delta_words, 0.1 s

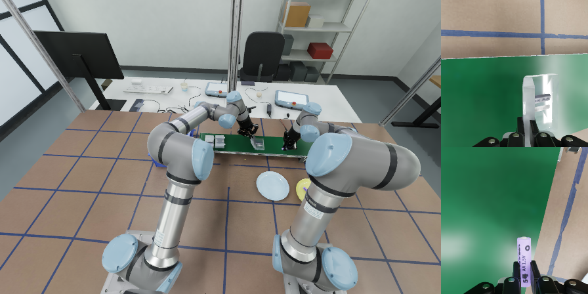R 401 818 708, -14 99 6, 14 8 -99, 14. L 204 803 782, 42 91 -4, 90 -42 -7, 9. Camera 936, 1 75 66, 100 -2 0

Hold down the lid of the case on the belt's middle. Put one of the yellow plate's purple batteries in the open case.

R left 87 up 4 away 75 tipnear 3 cw 8 tipleft 5 close 14 L right 0 close 9
